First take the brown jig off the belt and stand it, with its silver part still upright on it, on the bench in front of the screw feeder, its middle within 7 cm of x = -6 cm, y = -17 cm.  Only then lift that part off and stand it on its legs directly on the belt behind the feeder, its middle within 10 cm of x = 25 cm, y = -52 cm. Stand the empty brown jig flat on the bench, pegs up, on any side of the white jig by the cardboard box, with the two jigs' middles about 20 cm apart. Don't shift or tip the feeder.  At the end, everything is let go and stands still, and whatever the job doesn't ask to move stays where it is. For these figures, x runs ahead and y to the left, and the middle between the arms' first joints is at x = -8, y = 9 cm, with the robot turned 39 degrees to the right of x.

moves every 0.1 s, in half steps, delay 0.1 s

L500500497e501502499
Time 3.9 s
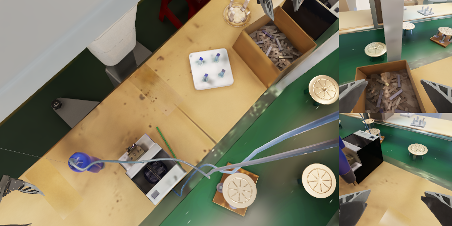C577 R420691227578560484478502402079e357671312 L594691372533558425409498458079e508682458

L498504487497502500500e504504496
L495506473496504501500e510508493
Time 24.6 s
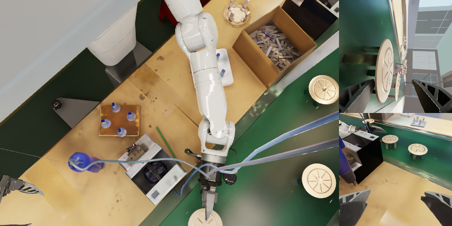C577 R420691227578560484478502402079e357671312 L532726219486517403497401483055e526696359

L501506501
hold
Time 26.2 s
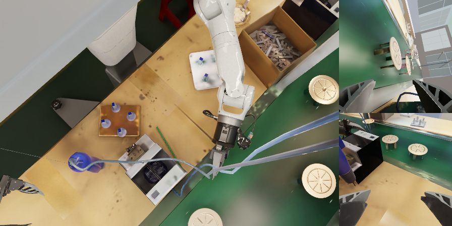C577 R420691227578560484478502402079e357671312 L540722252473527408464408483055e542697390

L506476606496542449500
L480488589492546453500
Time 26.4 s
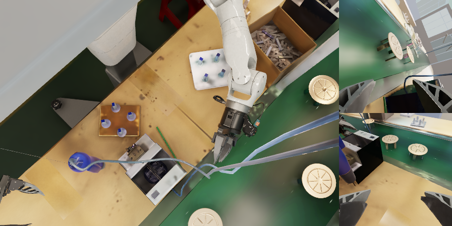C577 R420691227578560484478502402079e357671312 L542720264466532412446417491055e548691398

L463492573487548456500
L440504559482552461493
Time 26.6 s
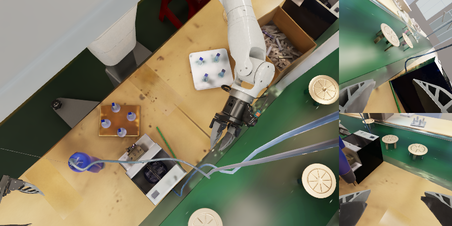C577 R420691227578560484478502402079e357671312 L540719272457536417431428504055e551687404

L433506549482552464493
L427508544482552466493
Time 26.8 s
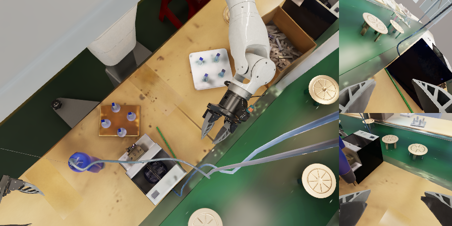C577 R420691227578560484478502402079e357671312 L533720278447538424424439523052e553684405

L429506542481552465500
L430508544481552465495
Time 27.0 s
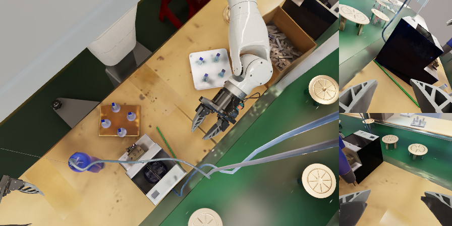C577 R420691227578560484478502402079e357671312 L526721283438540432423452541048e554681405

L429506545481554465500
L429506545481554465495
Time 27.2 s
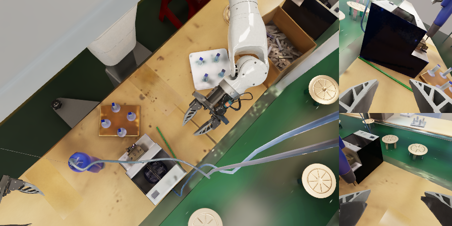C577 R420691227578560484478502402079e357671312 L519722288432545442427465559045e556679404

L427504544481554465500
L419508544482554466494
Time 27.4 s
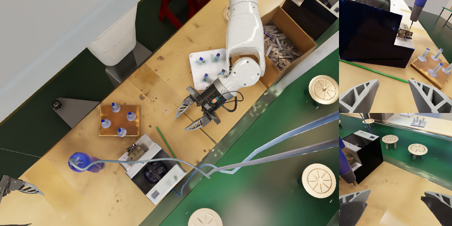C577 R420691227578560484478502402079e357671312 L510724294428552455439482577041e557677401

L413510544482554466500
L399520541490544473500
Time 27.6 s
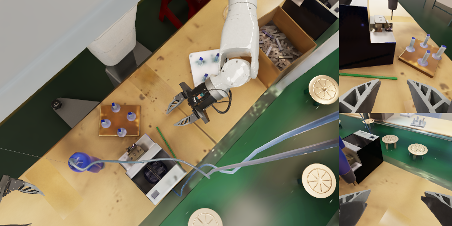C577 R420691227578560484478502402079e357671312 L504725297427558463450492586038e557676400

L388528539495536479500
L392536526498524487500
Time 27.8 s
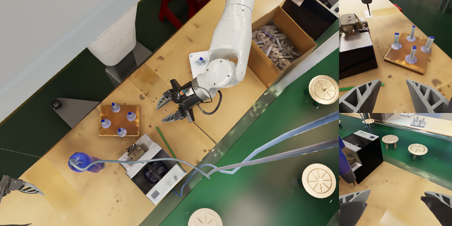C577 R420691227578560484478502402079e357671312 L494727301428564472462499593037e557676396

L403536512501516493500
L424534501503508497500
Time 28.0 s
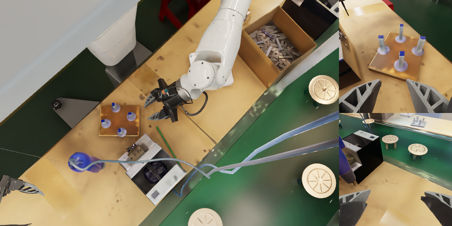C577 R420691227578560484478502402079e357671312 L483731303429567476469501595037e556678392

L438528493
L459520491
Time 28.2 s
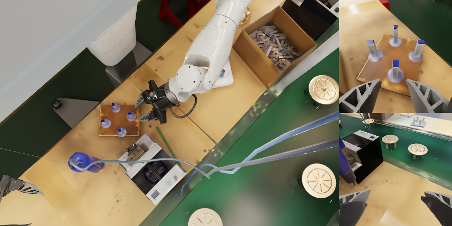C577 R420691227578560484478502402079e357671312 L476734302429567478472501596037e555681388

L472512492
L489504495
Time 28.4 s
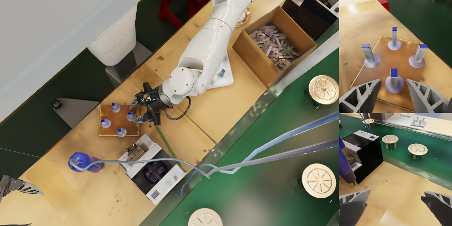C577 R420691227578560484478502402079e357671312 L472736302429567479472501596037e553682386

L496502499
hold
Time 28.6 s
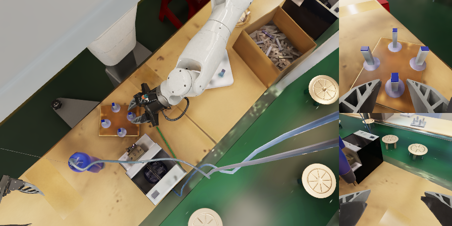C577 R420691227578560484478502402079e357671312 L471736301429567479472501596037e553683385

hold
L497500500501498501491
L496500501501498501491
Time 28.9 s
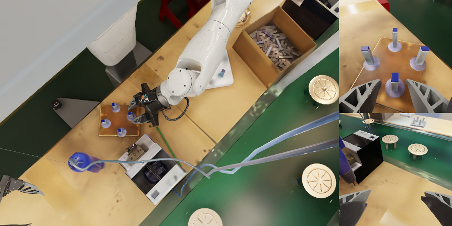C577 R420691227578560484478502402079e357671312 L471736301429567479472500596035e553683385

L496498501500500500468
L497498500500500500472
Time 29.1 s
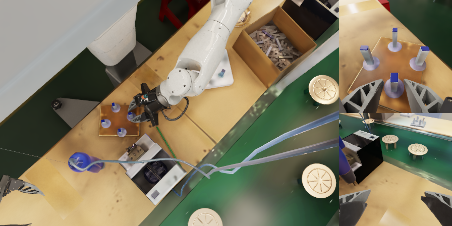C577 R420691227578560484478502402079e357671312 L470736301429567479471500596022e553683386

L499498499500500500486
L499498499500500500491
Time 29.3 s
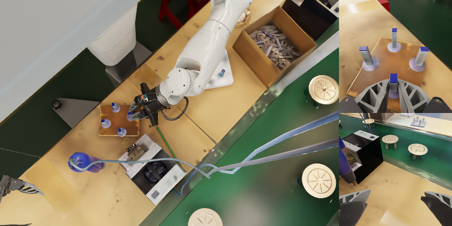C577 R420691227578560484478502402079e357671312 L470736301429567479471500596010e553683386

L499498499500500500491
L500500500500500500491
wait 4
L500484500
L501470501
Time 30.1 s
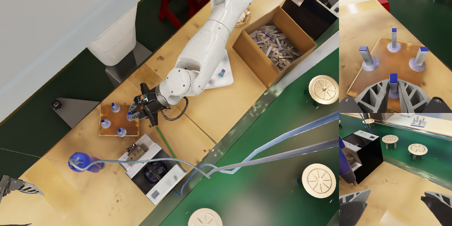C577 R420691227578560484478502402079e357671312 L470736301429567479471500596010e553683385

L510460510
L520460519
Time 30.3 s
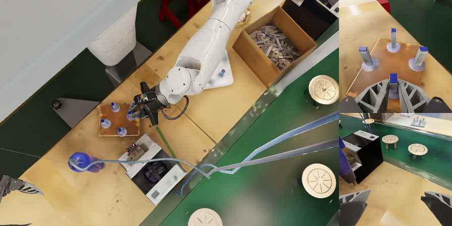C577 R420691227578560484478502402079e357671312 L471733302429567479471500596010e553682386

L542474537499496501492
L556486551
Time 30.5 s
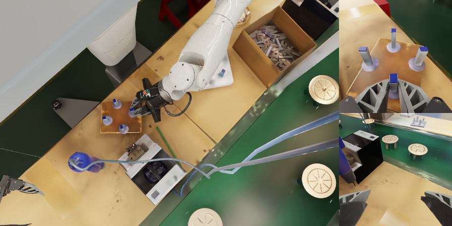C577 R420691227578560484478502402079e357671312 L474730304429567478470500596010e555680390

L573492568500494500492
L583490575500492500492
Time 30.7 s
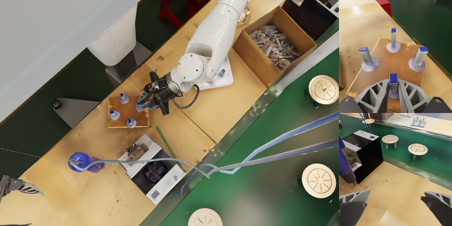C577 R420691227578560484478502402079e357671312 L483729312430567476468500595010e557676401

L594494566500492500492
L596496554499492501492
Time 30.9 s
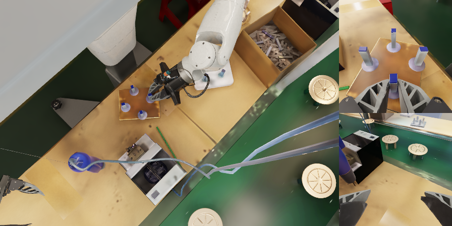C577 R420691227578560484478502402079e357671312 L490729318431567475466500594010e558673409

L590498531499490501492
L582502516501490501492
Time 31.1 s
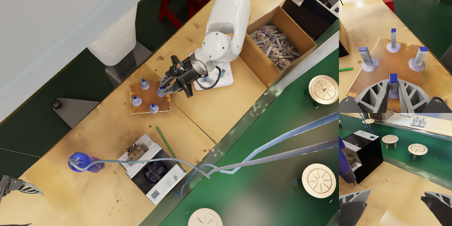C577 R420691227578560484478502402079e357671312 L502729323432567471462501593010e557668418

L558514506501494501492
L542526502500494500492
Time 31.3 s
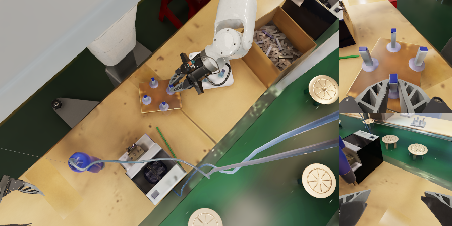C577 R420691227578560484478502402079e357671312 L507729324432567470460500592010e557667420

L520530502
L507530504
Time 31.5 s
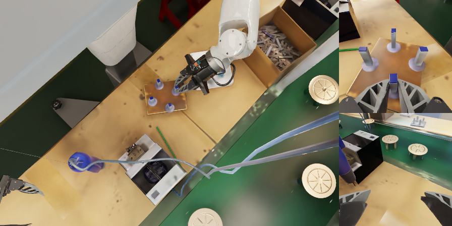C577 R420691227578560484478502402079e357671312 L511732324432567469459500591010e557668420

L499522501
L497516500
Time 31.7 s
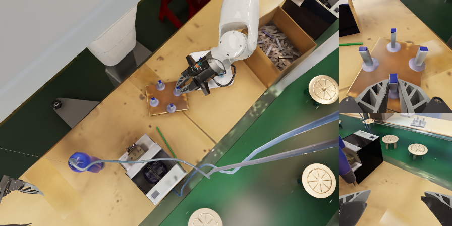C577 R420691227578560484478502402079e357671312 L511735324433567469458500591010e557668420

L499506499
hold
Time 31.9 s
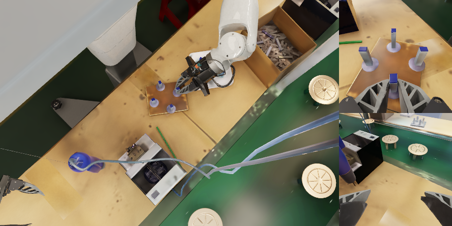C577 R420691227578560484478502402079e357671312 L511736324433567469458500591010e557669420

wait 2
L499500501500500500514
L499500501500500500509
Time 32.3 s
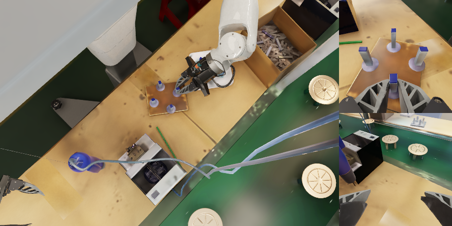C577 R420691227578560484478502402079e357671312 L511736324432567469458500591011e556669420

L500500500500500500506
hold
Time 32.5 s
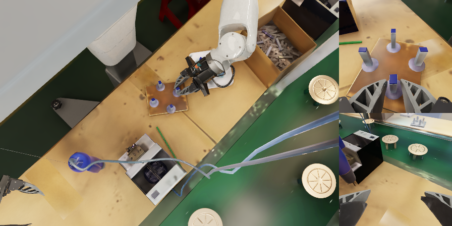C577 R420691227578560484478502402079e357671312 L511736324432567469459500591019e556669420

hold
hold
L507488504500500500510
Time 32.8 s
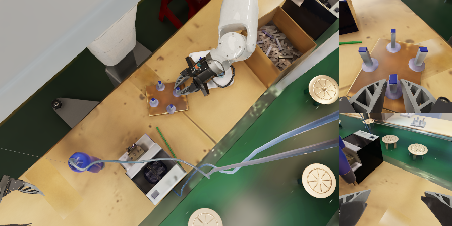C577 R420691227578560484478502402079e357671312 L511736324432567469459500591019e556669420

L516476507500500500510
L526448511500500500525
